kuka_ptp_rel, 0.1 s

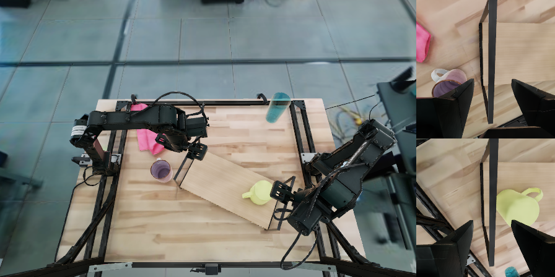R joints 45 86 80 -83 5 -21, -164 -268 204, 6 10 -99, 43 90 12, 50. L joints 3 106 102 -81 4 -60, 13 99 206, -5 -10 -99, -43 -90 11, 50. Camera -262 10 937, 42 0 -91, 0 -100 -1

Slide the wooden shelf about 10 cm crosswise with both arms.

R: PTP_REL {A1 -1.55, A2 0.63, A3 -1.65, A4 1.56, A5 -1.92, A6 -1.40}
R: GRIP(46.3)
L: PTP_REL {A1 -0.65, A2 1.47, A3 -0.27, A4 0.32, A5 -1.05, A6 -0.47}
L: GRIP(45.9)
